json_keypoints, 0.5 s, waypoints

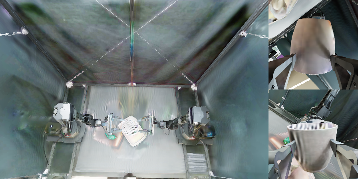R 12 -59 160, -2 100 -3, 82 3 57, 68. L 17 58 151, 0 -100 -5, 83 -3 56, 68. Camera -231 -12 1238, 45 -1 -89, 2 -100 2
{"right": {"points": [14.9, -178.8, 162.8, -24.0, -60.3, 134.9, 48.2, -57.4, 184.6]}, "left": {"points": [17.7, 177.4, 156.6, 53.7, 56.3, 175.6, -18.7, 58.8, 126.3]}}

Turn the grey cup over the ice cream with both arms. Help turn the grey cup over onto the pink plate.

{"right": {"points": [17.6, -175.5, 163.8, -0.2, -55.8, 122.8, 37.4, -55.2, 201.9]}, "left": {"points": [18.1, 172.2, 162.0, 39.1, 52.1, 200.3, 1.2, 52.3, 121.3]}}
